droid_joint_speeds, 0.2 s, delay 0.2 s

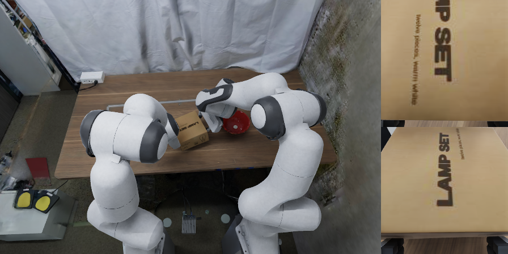R joints -15 25 30 -126 23 144 -71, 516 -66 114, -12 40 -91, 94 34 3, 78. L joints -26 13 6 -144 -46 161 139, 456 99 106, 9 -25 -96, -95 -32 0, 78. Camera -179 36 1125, 55 -2 -83, -7 -100 -2

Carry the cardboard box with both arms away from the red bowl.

[0.26, 0.10, -0.03, 0.15, 0.00, 0.18, 0.44, 0.00, 0.28, 0.07, 0.08, 0.17, 0.14, -0.30, 0.47, 0.00]
